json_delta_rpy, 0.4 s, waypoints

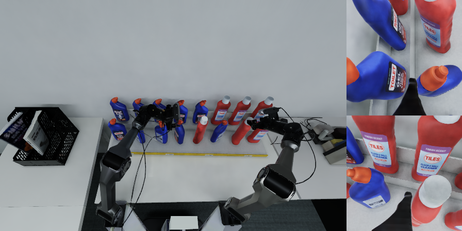R 404 -460 295, 73 15 -66, 21 -98 1, 73. L 428 -23 266, 30 -65 -69, -93 -4 -37, 65. Camera -71 30 947, 62 -4 -79, -2 -100 3

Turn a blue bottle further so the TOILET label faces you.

{"right": {"position": {"x": 12.3, "y": 4.9, "z": -9.8}, "rotation": {"roll": 0.2, "pitch": -0.5, "yaw": 2.5}, "grip": 0.74}, "left": {"position": {"x": 3.7, "y": -11.6, "z": -8.8}, "rotation": {"roll": -0.7, "pitch": -0.5, "yaw": -1.2}}}
